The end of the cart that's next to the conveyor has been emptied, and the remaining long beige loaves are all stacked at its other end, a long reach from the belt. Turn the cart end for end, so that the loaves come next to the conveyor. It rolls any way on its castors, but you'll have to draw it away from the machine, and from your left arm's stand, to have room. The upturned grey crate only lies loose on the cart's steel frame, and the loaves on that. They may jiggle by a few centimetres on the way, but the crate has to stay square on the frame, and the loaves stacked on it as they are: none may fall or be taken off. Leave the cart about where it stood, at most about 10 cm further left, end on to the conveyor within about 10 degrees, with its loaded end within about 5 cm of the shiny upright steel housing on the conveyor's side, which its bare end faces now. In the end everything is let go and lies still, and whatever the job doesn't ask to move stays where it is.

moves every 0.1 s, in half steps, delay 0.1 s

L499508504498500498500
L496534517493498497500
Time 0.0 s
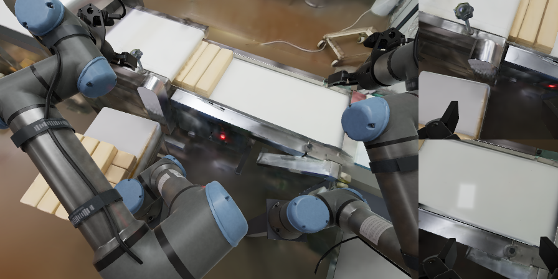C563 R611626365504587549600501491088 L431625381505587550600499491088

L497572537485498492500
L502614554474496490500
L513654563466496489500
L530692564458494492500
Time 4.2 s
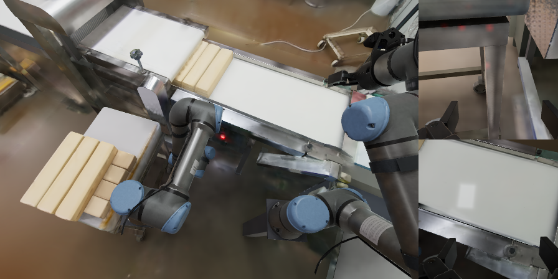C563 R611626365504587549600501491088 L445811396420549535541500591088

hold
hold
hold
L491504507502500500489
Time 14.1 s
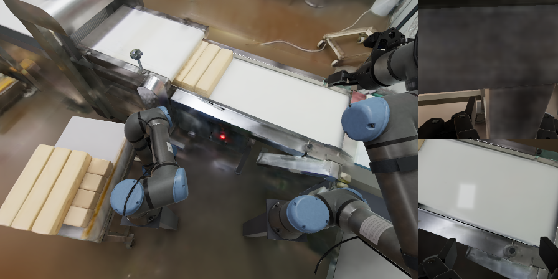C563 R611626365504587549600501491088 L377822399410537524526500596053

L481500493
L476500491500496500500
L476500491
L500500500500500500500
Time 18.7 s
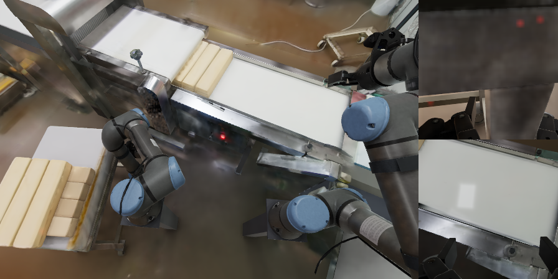C563 R611626365504587549600501491088 L349822389409537517518500598053

L480500487
L480500489
L478500487
L478500487500496500500
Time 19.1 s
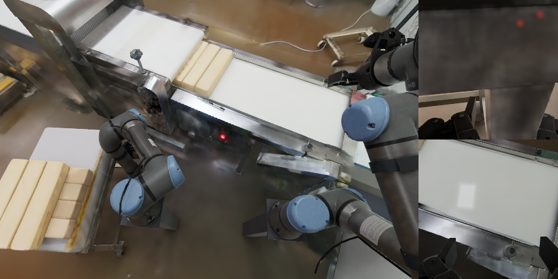C563 R611626365504587549600501491088 L346822388408537516517500598053

L478500487
L478500487
L478498487
L478498487500496500500
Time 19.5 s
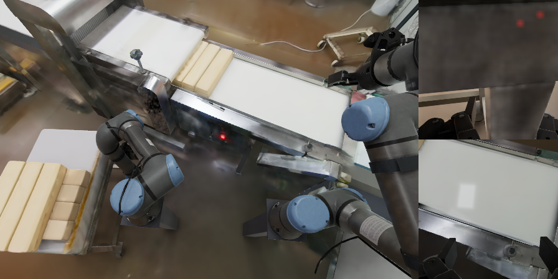C563 R611626365504587549600501491088 L342822386408537515516500599053

L478498487
L476498487
L476496487
L478496491
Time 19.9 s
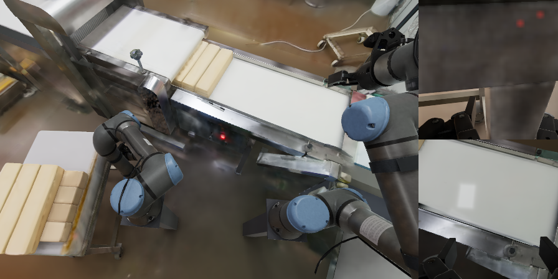C563 R611626365504587549600501491088 L339822384408537514515500599053

L480496491500496502500
L478498489
L476498489
L476500487
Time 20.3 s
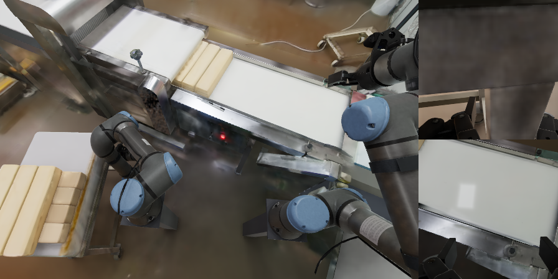C563 R611626365504587549600501491088 L335822383408537513514500599053

L478500487
L478498487500496500500
L478498485
L478500487
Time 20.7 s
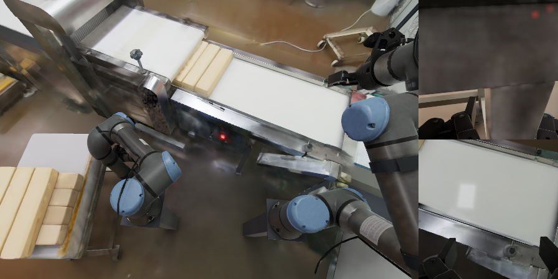C563 R611626365504587549600501491088 L332822381408537512513500599053

L476498487
L476498489
L478498487500496500500
L480498489
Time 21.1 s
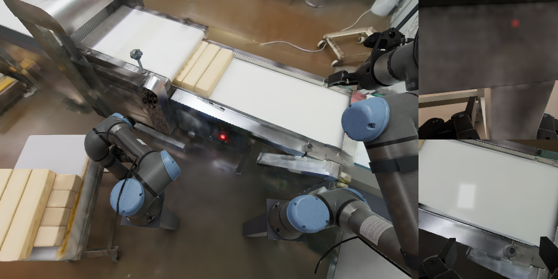C563 R611626365504587549600501491088 L328822379408537511512500599053

L480498489
L478496489
L476496489
L476496489500496502500
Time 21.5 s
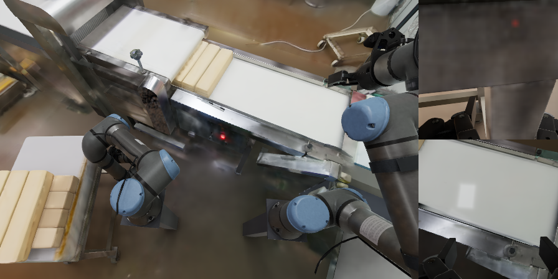C563 R611626365504587549600501491088 L325822377408537510511500599053

L474496490
L474498490
L476500487
L478500489500496500500
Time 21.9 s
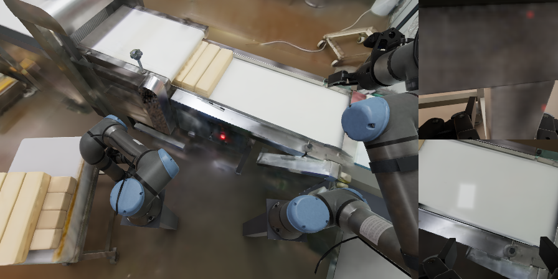C563 R611626365504587549600501491088 L321822376407537509510500599053

L478500487
L478498487
L474496488
L478496489
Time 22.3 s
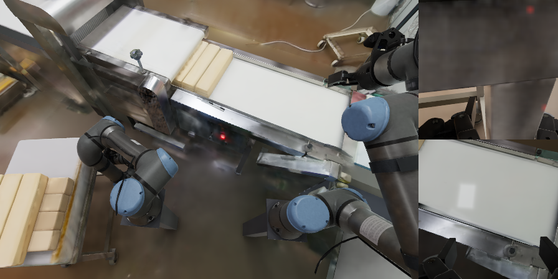C563 R611626365504587549600501491088 L318822374407537508509500600053

L478496491500496500500
L478496489
L476496489
L474496488
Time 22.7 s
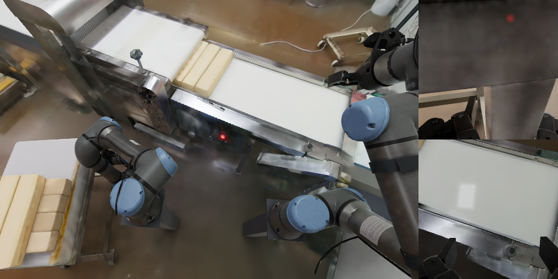C563 R611626365504587549600501491088 L314822373407537507508500600053

L474496490500496502500
L474496490
L476496489
L478498487
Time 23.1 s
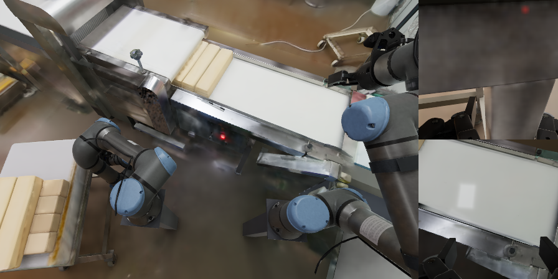C563 R611626365504587549600501491088 L310822372407537506506500600053

L476498487500496500500
L476498487
L476498487
L478496489
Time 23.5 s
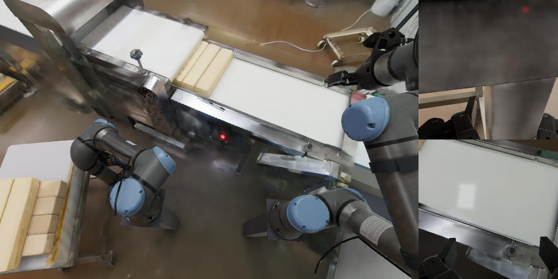C563 R611626365504587549600501491088 L307822370407537505505500600053

L478496489500496502500
L476496491
L474496490
L476498487
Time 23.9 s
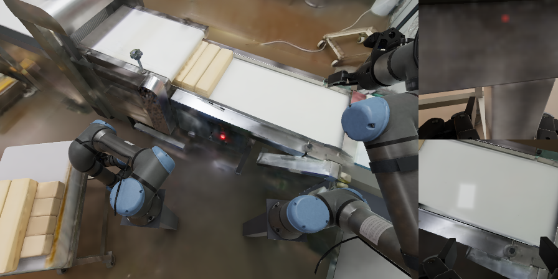C563 R611626365504587549600501491088 L303822369407536504504500600053

L476498487500496500500
L476498487
L476498487
L476496487
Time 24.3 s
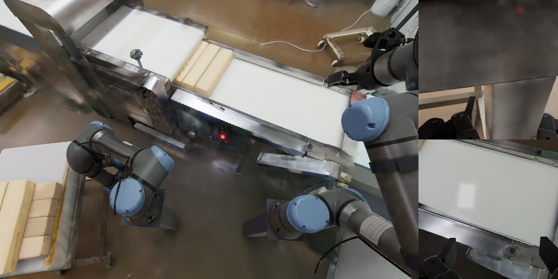C563 R611626365504587549600501491088 L300822367407537503503500600053

L476496487500496500500
L476496489
L474496488
L476496489
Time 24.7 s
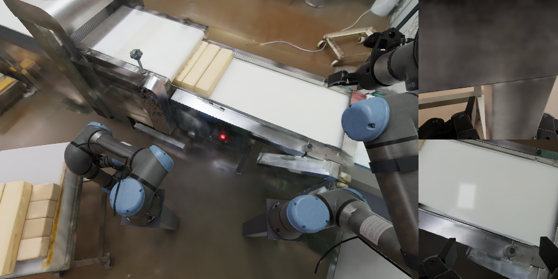C563 R611626365504587549600501491088 L296822366407537502502500600053

L476496489500496502500
L476496491
L476496489
L478498487500496500500
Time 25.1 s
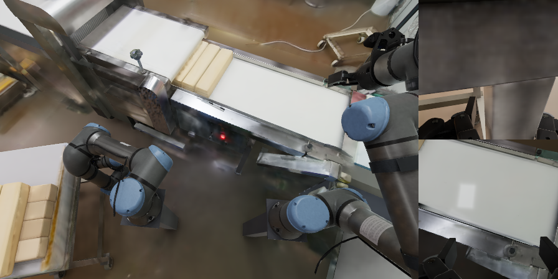C563 R611626365504587549600501491088 L293822364407536501501500600053

L476498487
L476498487
L474496488500496500500
L474496488
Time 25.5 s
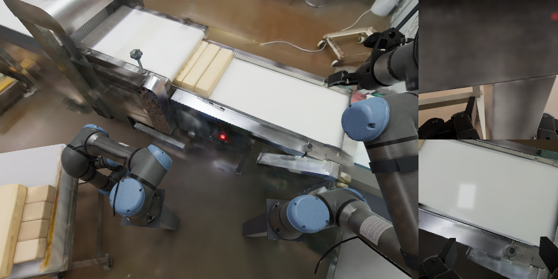C563 R611626365504587549600501491088 L289822363407537499499500600053

L474496490
L474496490500496502500
L474496490
L478496489
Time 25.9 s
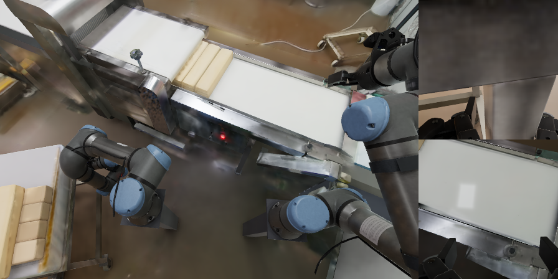C563 R611626365504587549600501491088 L285822361407536498498500600053

L480498489
L480498487500496500500
L476498487
L476498487
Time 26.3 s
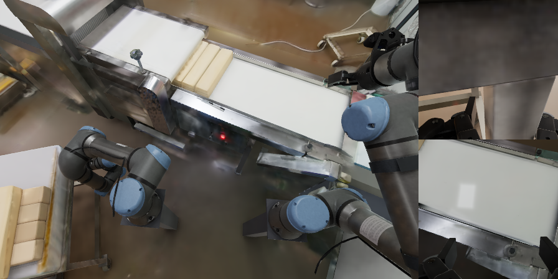C563 R611626365504587549600501491088 L282822360407536497497500600053

L476498487500496500500
L476498487
L476498487
L476496485500496502500
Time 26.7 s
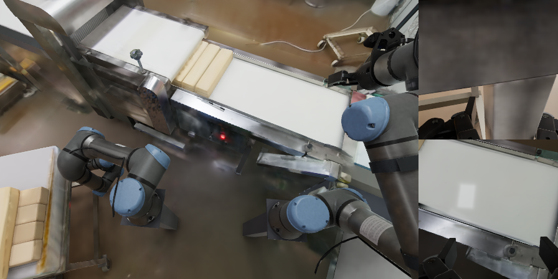C563 R611626365504587549600501491088 L278822359407537496495500600053

L476498487
L478498487500494500500
L476500487
L480498489
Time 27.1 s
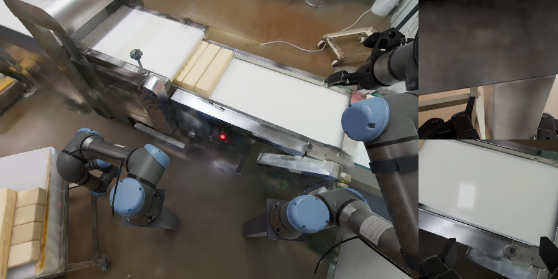C563 R611626365504587549600501491088 L274822357407536494493500600053

L478496487
L480496487498496502500
L476496485
L476498485
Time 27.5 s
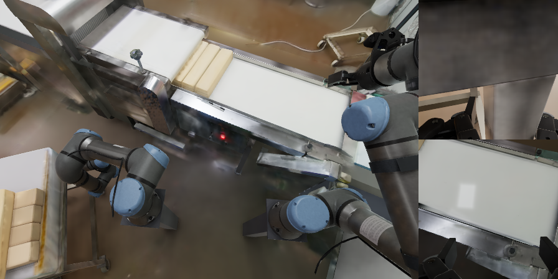C563 R611626365504587549600501491088 L272822356407536493493500600053

L478500487500496500500
L478500485
L480500485
L480500485
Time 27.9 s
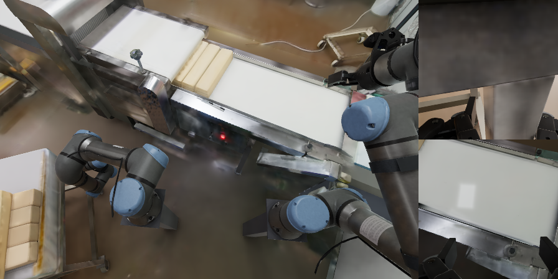C563 R611626365504587549600501491088 L267822354407536491491500600053

L478500485500496500500
L478500485
L478500485
L482500486500496500500
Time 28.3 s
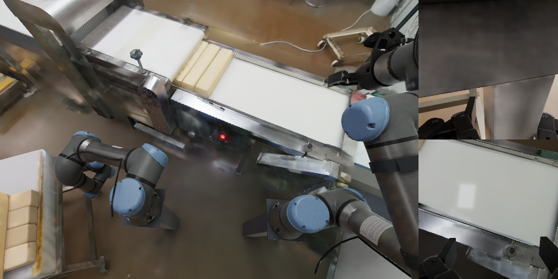C563 R611626365504587549600501491088 L264822353407536490489500599053

L482500486
L482500486
L480500485500496500500
L478500485
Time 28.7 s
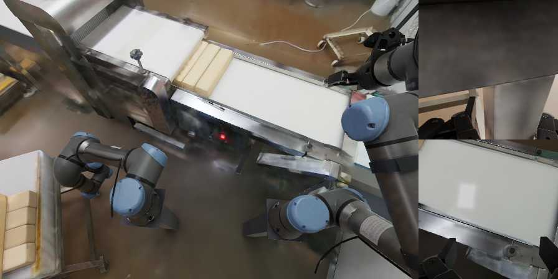C563 R611626365504587549600501491088 L260822351407536489488500599053

L478500485
L480500485500496500500
L480500485
L480500485500494500500
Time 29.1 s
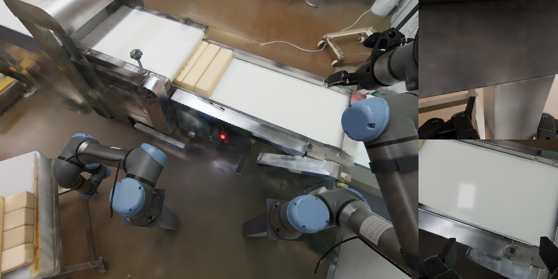C563 R611626365504587549600501491088 L257822350408536488487500599053

L477500483
L477500483
L477500483500496500500
L482500486
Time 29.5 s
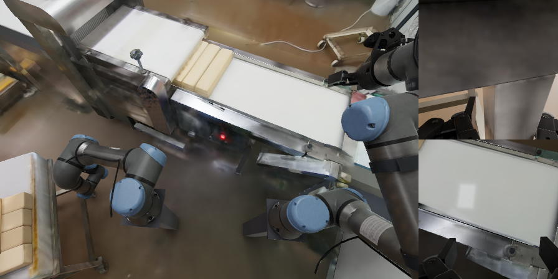C563 R611626365504587549600501491088 L253822348408536486485500599053

L484500486
L482500485500496500500
L479500483
L479500481500494500500
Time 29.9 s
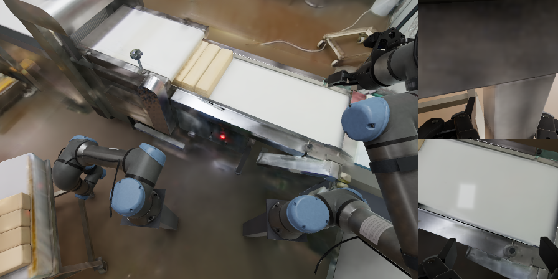C563 R611626365504587549600501491088 L250822346408536484483500599053

L481500483
L479500483500494502500
L479500483
L479500483
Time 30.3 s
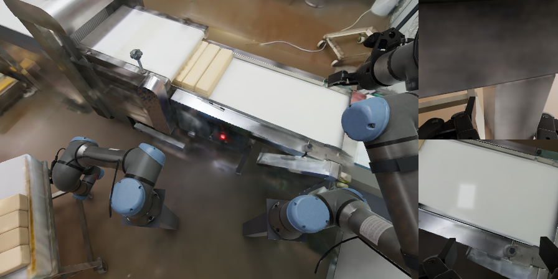C563 R611626365504587549600501491088 L246822344408536482481500598053

L479500481498496498500
L479500481
L479500481500494500500
L484500484
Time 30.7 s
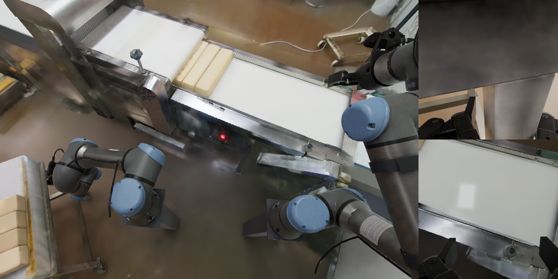C563 R611626365504587549600501491088 L243822342409536481479501598053

L484500484
L484500484498496500500
L479500481
L481500483500494500500
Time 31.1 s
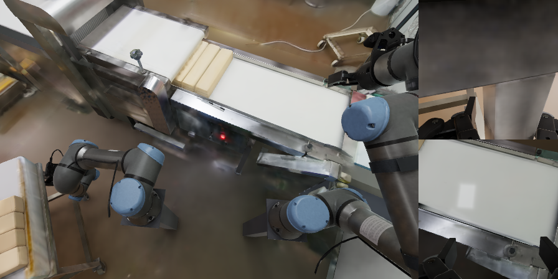C563 R611626365504587549600501491088 L240822341409535479478500598053

L483500482
L486500484
L486500484500496500500
L486500486
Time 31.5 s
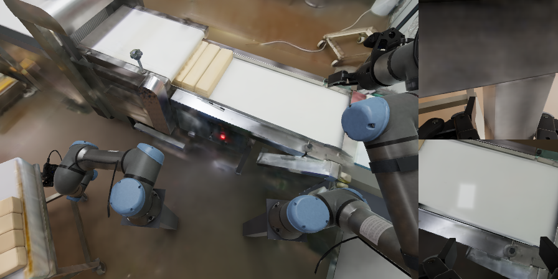C563 R611626365504587549600501491088 L237822339409536478476500597053

L488500488
L490500487498496500500
L490500487
L492500489
